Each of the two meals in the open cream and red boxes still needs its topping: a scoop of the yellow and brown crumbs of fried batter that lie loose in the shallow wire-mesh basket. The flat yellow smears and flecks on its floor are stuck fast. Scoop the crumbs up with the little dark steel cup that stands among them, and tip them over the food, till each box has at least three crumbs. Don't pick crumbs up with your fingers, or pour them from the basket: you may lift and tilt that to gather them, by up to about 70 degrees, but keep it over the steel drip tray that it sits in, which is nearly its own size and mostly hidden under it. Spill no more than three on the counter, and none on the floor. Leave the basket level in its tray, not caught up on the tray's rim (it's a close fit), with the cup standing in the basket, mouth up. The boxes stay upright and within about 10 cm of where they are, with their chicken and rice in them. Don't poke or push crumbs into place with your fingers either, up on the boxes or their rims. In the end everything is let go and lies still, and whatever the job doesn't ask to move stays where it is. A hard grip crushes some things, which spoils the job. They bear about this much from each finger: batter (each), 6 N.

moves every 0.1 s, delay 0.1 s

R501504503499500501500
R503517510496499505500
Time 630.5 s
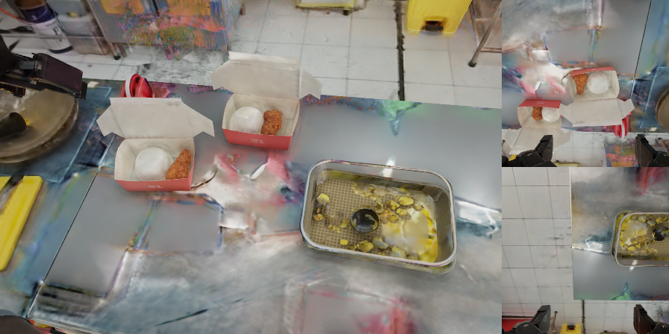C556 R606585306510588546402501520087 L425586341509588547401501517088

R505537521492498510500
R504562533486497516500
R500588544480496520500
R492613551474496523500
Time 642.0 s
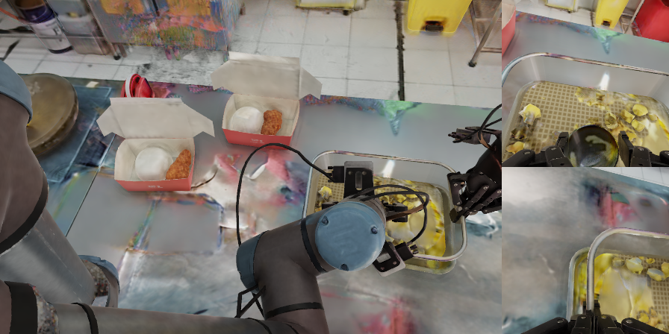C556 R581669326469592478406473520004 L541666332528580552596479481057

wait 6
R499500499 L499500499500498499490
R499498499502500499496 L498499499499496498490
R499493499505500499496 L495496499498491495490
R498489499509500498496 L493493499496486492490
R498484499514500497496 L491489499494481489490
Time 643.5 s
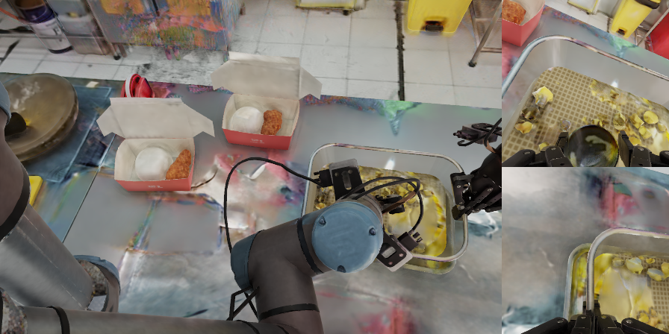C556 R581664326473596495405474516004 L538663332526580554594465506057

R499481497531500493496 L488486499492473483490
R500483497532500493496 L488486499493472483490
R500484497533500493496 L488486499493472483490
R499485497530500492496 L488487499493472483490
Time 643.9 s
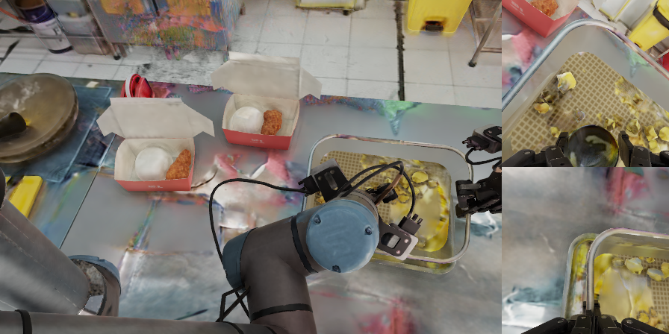C556 R581660325478595520403476509004 L535660332525580555584454529057

R499485497528500492496 L488487499493472483490
R498483496521501491496 L488488499493473483490
R498482496516501490496 L487488499493473483490
R498480495509502490496 L487489499493473483490
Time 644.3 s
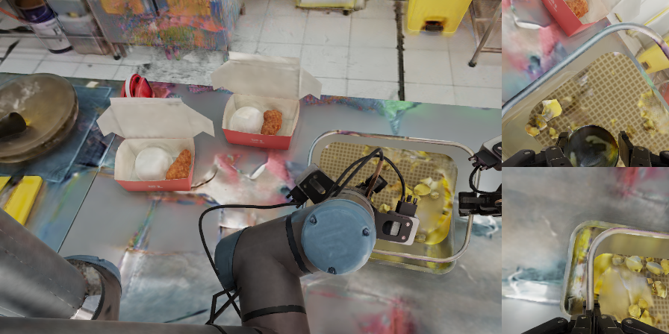C556 R580656324484590540402481505004 L533657332524579556567445550057

R498479495503503489496 L487489499493473483490
R497478495500504489496 L488489499493472483490
R496478495498504489496 L488490499493472483490
R496476497497504489496 L488490499493472483490
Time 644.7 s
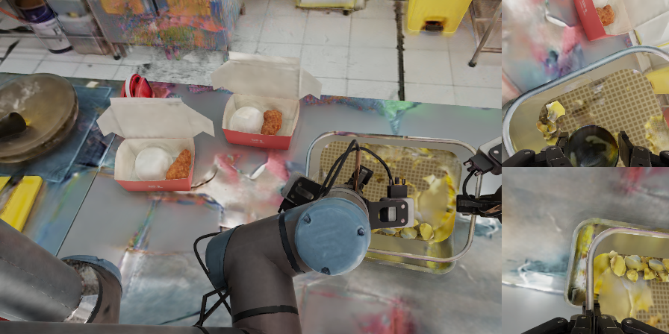C556 R580652323493590542401489507004 L530654331522579557545440566057

R496474497497504489496 L488491499494472482490
R496474497496504489496 L488491499494473482490
R496474497496505489496 L488492499494473482490
R495474498496505488496 L488493499494473482490
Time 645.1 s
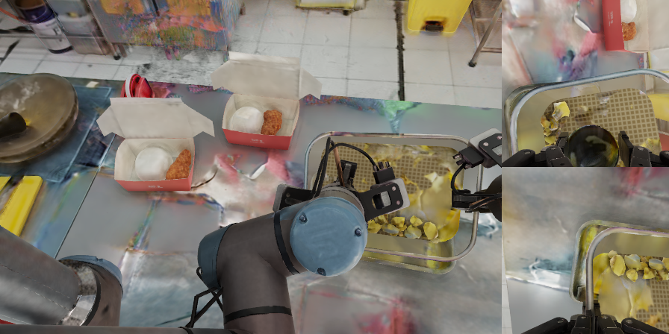C556 R579647322501592540401497510004 L527652331521579558523439576057

R495474498497505488496 L487493499494473482490
R494474498497505488496 L487494498494473482490
R494474498497504488496 L487494498495472482490
R493474498497504488496 L488495499495472482490
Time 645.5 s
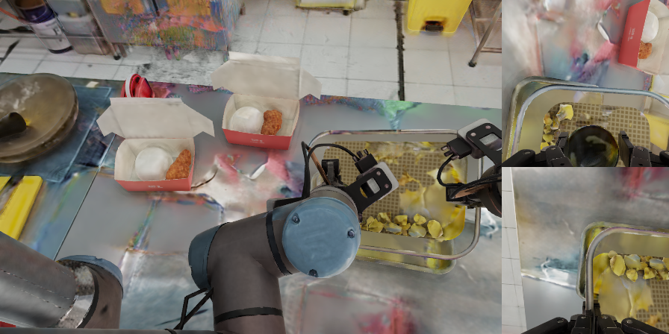C556 R577641321513592536401508514004 L524651331519579558492442581057

R493475498496504488496 L488495499495472482490
R493475499496505488496 L488496499495473482490
R492476499495505488496 L488497499495473482490
R492476499495505488496 L488497499495473482490
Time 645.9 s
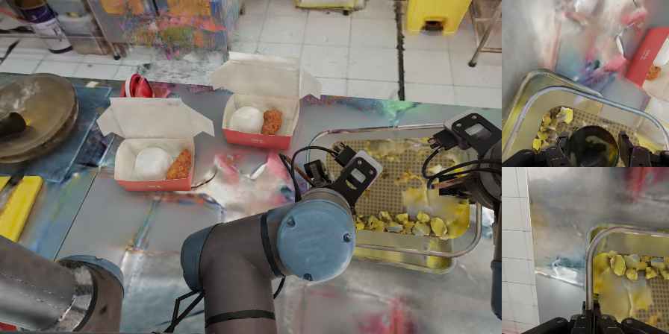C556 R576636321522592533403517517004 L522650331518578559468447579057

R491476500495505488496 L487498499495473482490
R491476500494505488496 L487498499495473482490
R490476500494505488496 L487498499495473481490
R489476500494506488496 L488499499496473481490
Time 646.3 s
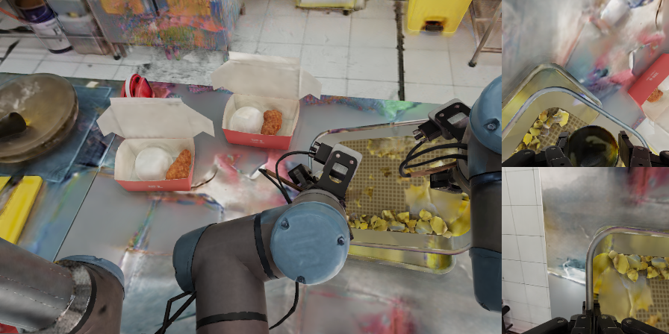C556 R573630320534590526406529520004 L518649330516578560441458569057

R489476501494506487496 L488499499496473481490
R488477501494506487496 L488499499496473481490
R488477502494506487496 L488500499496473481490
R487478502494505487496 L488500499496473481490
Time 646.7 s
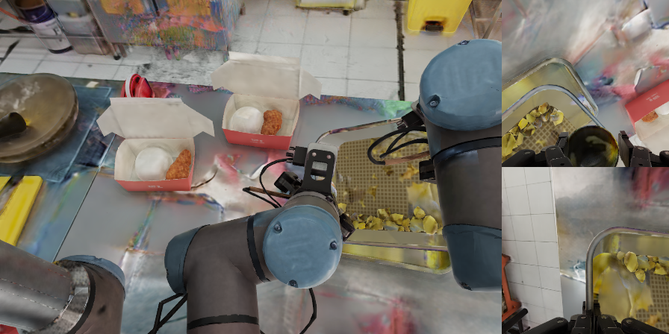C556 R571625320544588519411540523004 L515649330515578561421472555057

R487478502494505487496 L487500499496473481490
R486479502494505486496 L488500499496474482490
R485479503494506486496 L489500499497476483490
R486480503494506486496 L491500499497480486490
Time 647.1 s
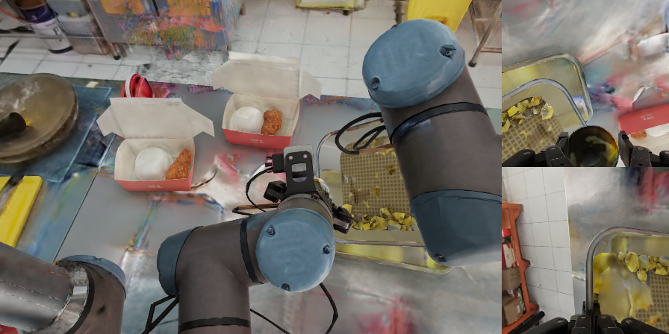C556 R567621320554583512417551524004 L513649330513577562408487536057

R486482503494505487496 L493500499498484489490
R489485503496504490496 L495500499499489493490
R491488503497503492496 L496500499499494496490
R496493502498502496496 L498500500500497498490
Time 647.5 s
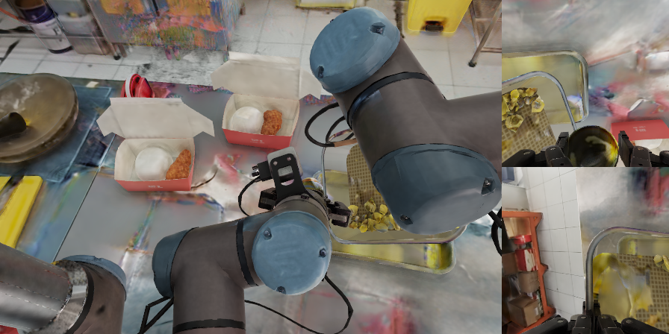C556 R565617321562578507423559525004 L511649330512577562403495525057

R500497502499501500496
R504502502498500505496
R508506503498500509496
R511510504498500512496
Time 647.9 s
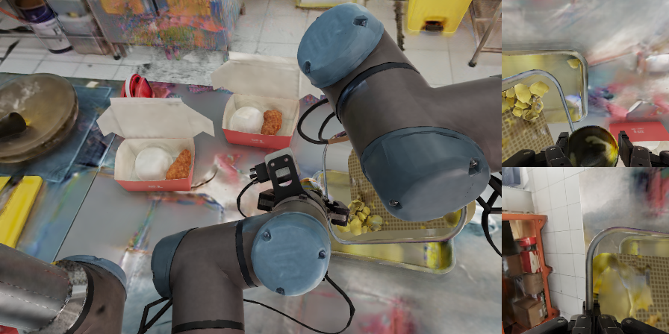C556 R564617321562578504423560524004 L511649330512577563403496523057

R513512503498499514496
R514515503498499515496
R515517502498499515496
R514518502498499515496
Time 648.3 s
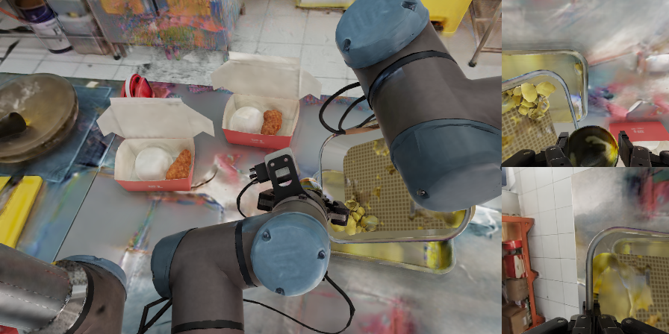C556 R567620322553585503417551523004 L511649330512577563403496523057

R514519502498499515496
R513519502498499515496 L501501501
R513519502498499515496 L502501502
R512520502498499514496 L506502505
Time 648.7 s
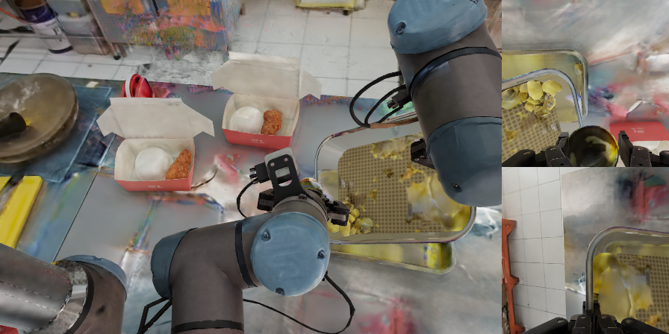C556 R570625323541591501411540521004 L511649330512577563403496524057

R511520502498499514496 L508503508
R511520502498499513496 L512503512
R510520502498499513496 L514504514
R508516501498500510496 L512503512
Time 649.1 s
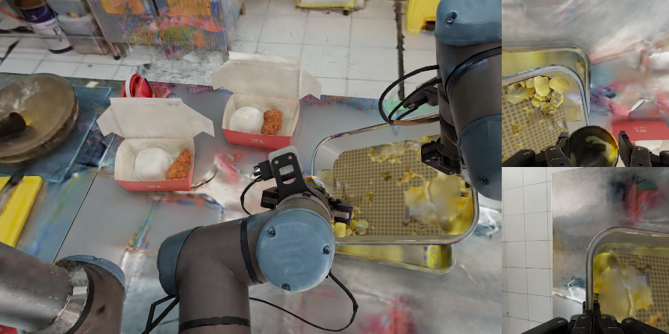C556 R573630324531595500407530520004 L513650332512577563403496524057

R507515501498500509496 L512503512
R506515501498500509496 L511503512
R506514501499500508496 L511503511
R505514501499500508496 L511503511
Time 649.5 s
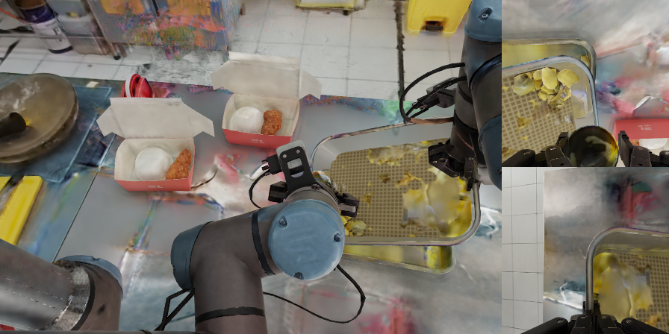C556 R575633324523597498405523519004 L516650335512577563403496524057

R505514500499499507496 L510503510
R504513500499499507496 L510503510
R504513500499499507496 L509503509
R504512500499500506496 L508502509
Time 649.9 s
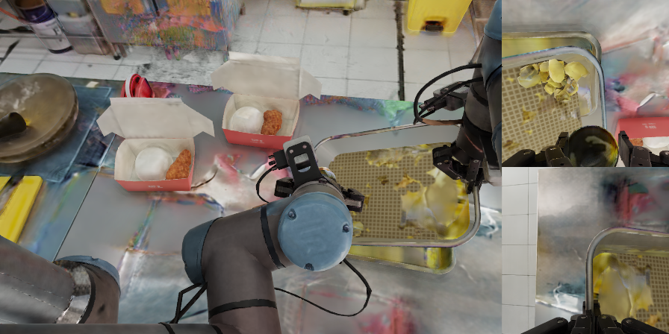C556 R576636324517598498403517519004 L518651337512577563403496524057

R504511500499500505496 L508502508
R503510500499500505496 L507502507
R503509500499500504496 L506502507
R503508500499500504496 L506502506
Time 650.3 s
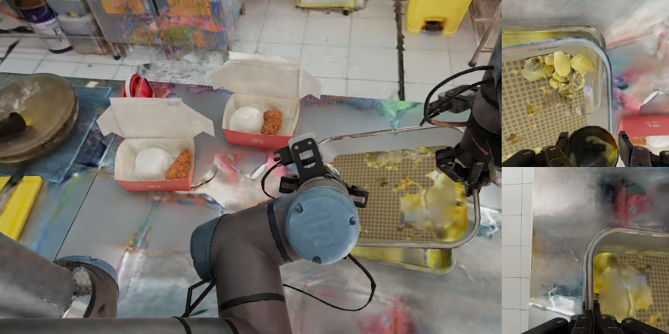C556 R576639324513599497403514519004 L520651338512577563403496524057

R502507500499500504496 L505502505
R502506500499500503496 L505501505
R502506500 L504501505
R502506500499500503496 L504501504
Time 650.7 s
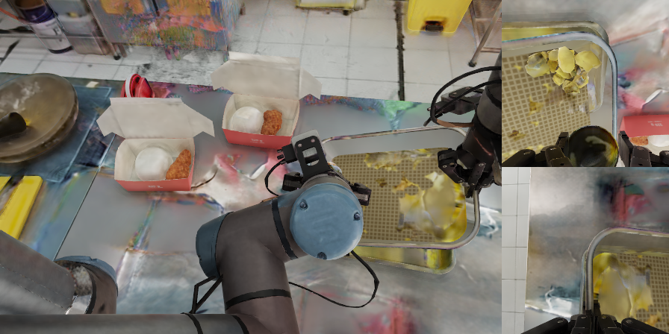C556 R577640325510599496402511518004 L521652340512577563403496524057

R501505499 L503501504
R501505500 L503501504
R501505499500500502496 L503501504
R501505499 L503501504
